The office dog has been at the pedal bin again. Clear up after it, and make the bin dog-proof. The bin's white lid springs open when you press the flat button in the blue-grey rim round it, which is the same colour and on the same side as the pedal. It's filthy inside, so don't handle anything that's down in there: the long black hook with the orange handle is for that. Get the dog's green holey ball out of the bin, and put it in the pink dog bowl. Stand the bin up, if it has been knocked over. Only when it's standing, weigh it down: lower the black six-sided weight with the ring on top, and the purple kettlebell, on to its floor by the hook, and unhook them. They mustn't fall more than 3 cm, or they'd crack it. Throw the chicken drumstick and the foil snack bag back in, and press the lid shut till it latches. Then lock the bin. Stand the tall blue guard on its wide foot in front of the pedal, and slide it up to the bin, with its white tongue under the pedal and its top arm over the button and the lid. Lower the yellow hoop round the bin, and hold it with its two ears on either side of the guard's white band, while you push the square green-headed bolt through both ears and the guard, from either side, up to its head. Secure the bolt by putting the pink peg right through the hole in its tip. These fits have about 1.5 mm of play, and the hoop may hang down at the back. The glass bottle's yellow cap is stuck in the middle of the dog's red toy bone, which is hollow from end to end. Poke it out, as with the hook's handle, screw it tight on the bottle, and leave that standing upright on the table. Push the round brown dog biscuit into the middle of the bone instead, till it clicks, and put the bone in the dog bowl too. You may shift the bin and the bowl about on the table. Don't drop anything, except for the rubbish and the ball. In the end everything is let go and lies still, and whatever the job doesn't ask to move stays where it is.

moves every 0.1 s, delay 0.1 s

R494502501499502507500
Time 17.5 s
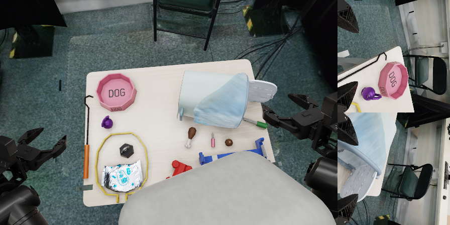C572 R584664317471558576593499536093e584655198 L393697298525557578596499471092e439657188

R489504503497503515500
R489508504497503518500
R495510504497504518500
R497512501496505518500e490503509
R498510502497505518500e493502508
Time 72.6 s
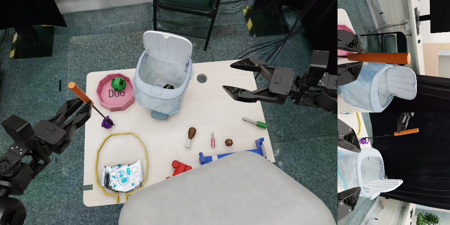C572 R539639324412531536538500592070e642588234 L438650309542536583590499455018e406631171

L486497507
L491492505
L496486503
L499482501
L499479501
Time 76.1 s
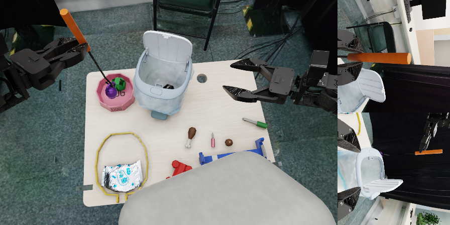C572 R539639324412531536538500592070e642588234 L443619340556536575581499441018e384612215

L519440504501509501490e505485539
L520437500502509500490
L520438497502509500490
L521439496501509499490
L528446498501508499490
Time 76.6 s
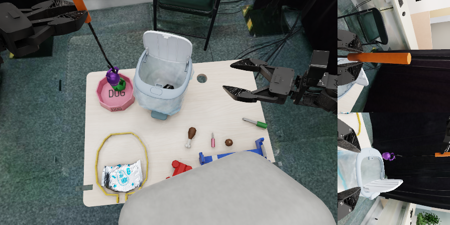C572 R539639324412531536538500592070e642588234 L453592341566537565570499429018e386602234

L535453499502506499490
L539473500501504500490
L539486500
L534496500
L534497500e510496514
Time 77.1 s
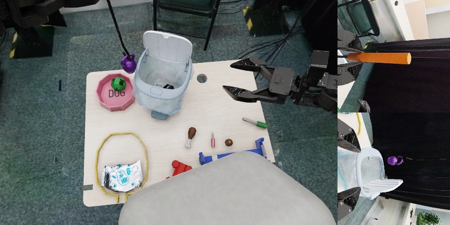C572 R539639324412531536538500592070e642588234 L468577342571536561565500424018e393597250

L535498501e510494513
L531499502
L533501501
L536502501
L533503500e511497511
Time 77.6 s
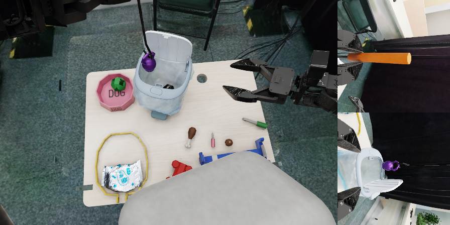C572 R539639324412531536538500592070e642588234 L483577343571536561565500424018e399596257

L523515500e502504501
L514528501
L507529500
L503531500
L499531501
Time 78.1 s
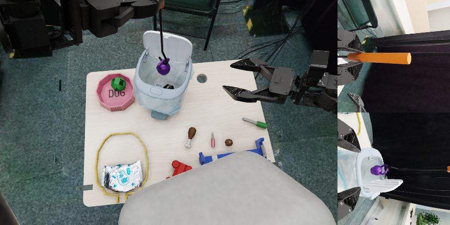C572 R539639324412531536538500592070e642588234 L495586343571536560564500424018e401601259

L500530499
L500530499
L500532500
L499532499
L499532498
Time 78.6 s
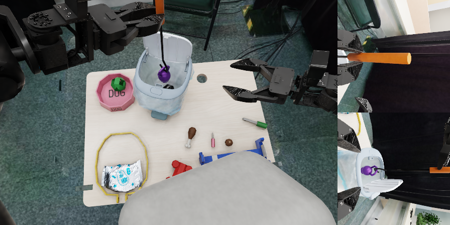C572 R539639324412531536538500592070e642588234 L495601344571536560565501424018e399609253

L498533499
L498531498
L494531497e498515487
L491531497500500501490e496515484
L492528497
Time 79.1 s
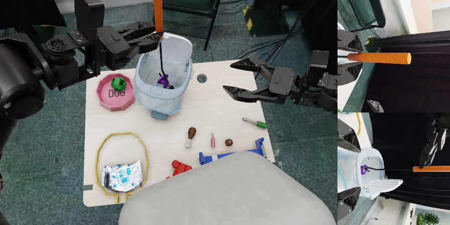C572 R539639324412531536538500592070e642588234 L493616343571536560564501424018e397615246

L491527497499500501490
L489530497499501502490
L491527497
L495527498
L497529499
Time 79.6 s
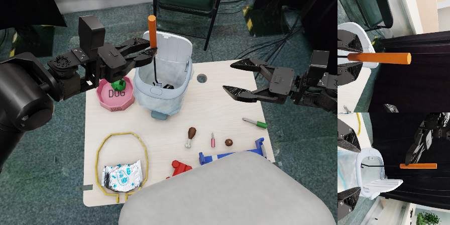C572 R539639324412531536538500592070e642588234 L489628342570539559564501423018e394618239

L498536498
L500536498
L500528499e505514492
L500522499e505513494
L501514500
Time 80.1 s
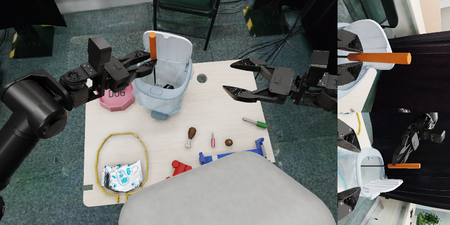C572 R539639324412531536538500592070e642588234 L488644342570539559564502423018e395624234

L501511500
L503511497
L504513495
L507512491
L509510487
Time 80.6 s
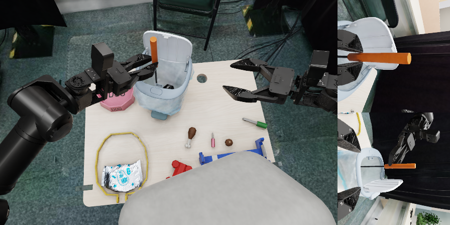C572 R539639324412531536538500592070e642588234 L489647341570538560564502423018e396626232

L510509485
L510509485
L510502486
L508497487
L504486492
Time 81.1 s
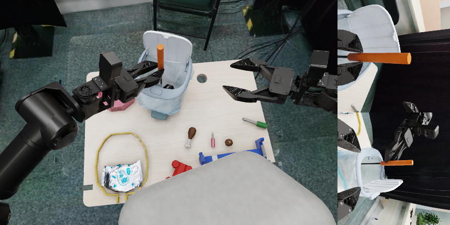C572 R539639324412531536538500592070e642588234 L494648336571538560564502423018e396627231

L500478496
L499472500
L499472500e503498509
L499484500e503501505
L500494500
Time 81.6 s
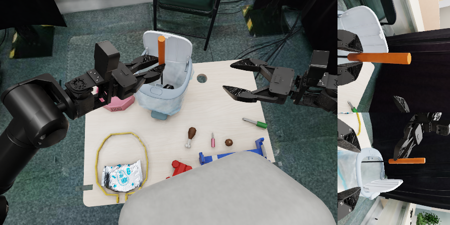C572 R539639324412531536538500592070e642588234 L494636334571538560564502423018e396625234

L500504499
L500505499
L500505499
L500505499
L500505499
L500504499
L499503499
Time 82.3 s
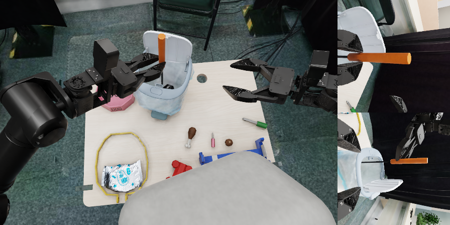C572 R539639324412531536538500592070e641588234 L494635335571538560564502423018e396625235

L499502499
hold
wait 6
R496515497501498498500 L501486506
R493529493501496497500 L501472511500500499490
R492538490500495497500 L501460517502499498490
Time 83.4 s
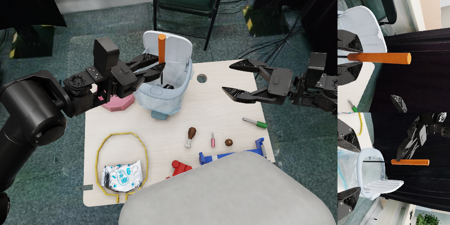C572 R538642323412532535536498593070e641589235 L494634335571539559564500423018e397625236

R495526494499497498500 L500472513
R495525494500495496500 L501473511
R494527493503492493500 L501469511500500499490
R492532491503490492500 L501459514502500498490
R494521494501493496500 L500471510e509496515
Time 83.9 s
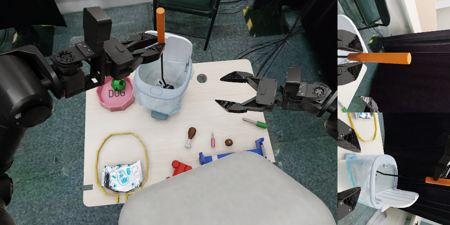C572 R536655320412538528528494596070e640593240 L494621340571538559564500423018e399621244

R495518495501494496500 L501472506e509495515
R496520494503492494500 L502467503
R494523492503490492500 L501457505
R496515495502493495500 L500470504
R496513497502493495500 L496472503
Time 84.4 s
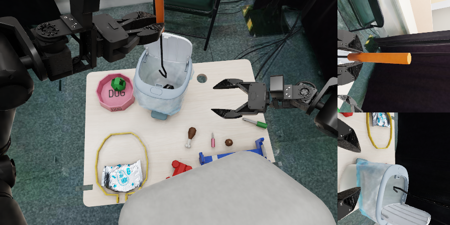C572 R533666317413546518513487598070e637596245 L494606343571537560564500423018e403616253

R496517496503491494500 L492469501
R495519495503490493500 L489459503
R497511497502494495500 L494473502
R497510498502494495500 L483487502
R497513496503492494500e495509507 L472495501e478489483
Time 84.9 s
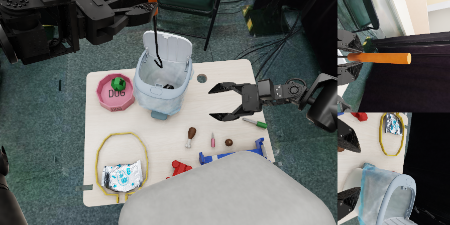C572 R532674315416554508498482598070e634599250 L491591343572536560564501423018e402608257

R495516495503490493500e493511509 L460494505e474487478
R497511497501494495500 L473498504
R497510498502494495500 L474500502
R497512496503492494500 L469501501
R495514496503490493500 L460501503
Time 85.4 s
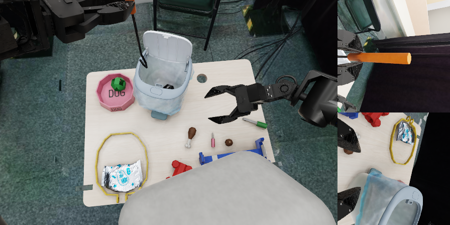C572 R531680313422563500482478596070e632602254 L477590343572536559563501423018e394604249

R497510498502493495500 L473501502
R497509498502493495490 L476509499501502503490
R498513497503491493490 L473515494502506505490
R496514496503490492491 L468520493502506507490
R497515496503489491490 L477527490503507509490
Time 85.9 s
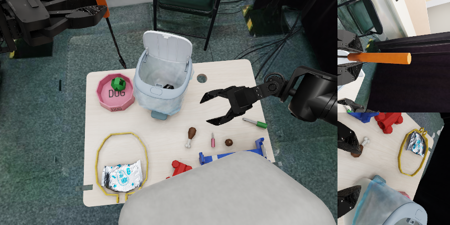C572 R529686311430571492466476591062e628604259 L462592342573538557559506420018e387601239

R496516496504487490493 L484533487504509511490
R497512498503491493495 L491529488502508508490
R497511497503491493500 L491528488502508508490
R499515497504488491500 L489531487504510510490
R495511497503490493500 L490527489503507509490
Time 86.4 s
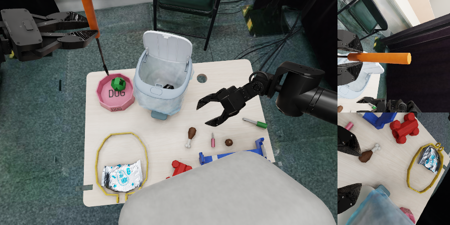C572 R528694309443581485446477581055e623606265 L455605336575546548544520413018e383599228

R496510497503491493500 L490528489502507509490
R498513497504488491500e487508510 L490530486504510510490e497501488
R497510497503490493500e489508508 L491526489502508508490e498503491
R496510497503491493500 L490526489502507508490
R498514496504488491500 L488528487505510510490
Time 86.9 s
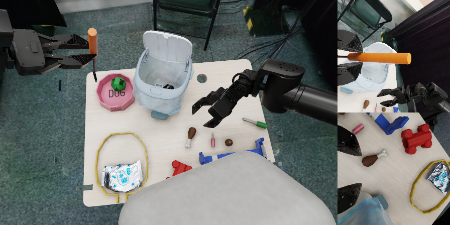C572 R527699308458589482430480568055e617609270 L451618329573555540526531409018e381598222

R496510497503490493500 L490527488502508508490
R497510498503491493500 L490527489502507508490
R499512498504489490500 L488529487504509510490
R497510496503490492500 L489526489502507508490
R497509498503490493500 L489526489502508508490
